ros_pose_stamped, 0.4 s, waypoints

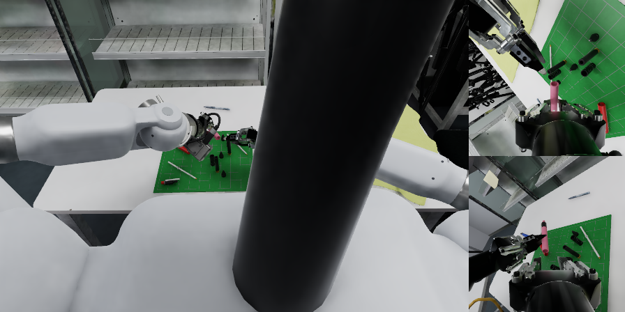R 530 43 106, 50 74 -46, 30 -64 -71, 32. L 590 102 96, 71 -25 -65, -37 66 -65, 15. Camera -102 29 688, 70 1 -71, -2 -100 -3
right_pose: {position: {x: 0.5300, y: 0.0427, z: 0.1059}, orientation: {x: -0.854, y: -0.023, z: -0.303, w: 0.422}}
right_gripper: {position: 0.0316}
left_pose: {position: {x: 0.5898, y: 0.1017, z: 0.0961}, orientation: {x: -0.314, y: 0.854, z: -0.266, w: 0.319}}
left_gripper: {position: 0.0146}

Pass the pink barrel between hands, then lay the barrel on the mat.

right_pose: {position: {x: 0.5473, y: 0.0785, z: 0.0993}, orientation: {x: -0.844, y: 0.000, z: -0.284, w: 0.455}}
right_gripper: {position: 0.0341}
left_pose: {position: {x: 0.5733, y: 0.0998, z: 0.0996}, orientation: {x: -0.311, y: 0.861, z: -0.256, w: 0.310}}
left_gripper: {position: 0.0000}
